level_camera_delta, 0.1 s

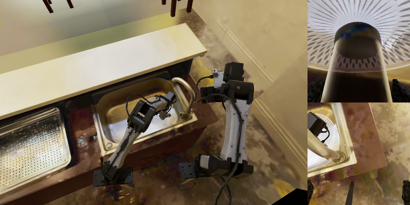R 257 655 407, -2 88 48, 100 -1 8, 94. L -16 1068 567, -38 83 41, -72 2 -70, 73. Camera 963, -1 87 49, 100 2 0

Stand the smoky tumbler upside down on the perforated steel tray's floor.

L500500500500500500493
